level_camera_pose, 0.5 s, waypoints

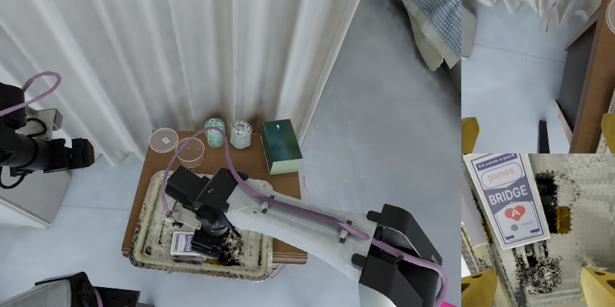R -42 618 170, -12 99 2, 28 1 96, 63. L -375 503 299, -8 91 41, 98 1 18, 93. Camera 697, 0 85 53, 100 0 0
R489654293488599502528501596063 L406626325492591541598501518093

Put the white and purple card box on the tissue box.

R480656290483599501505500600067 L406626325492591541598501518094
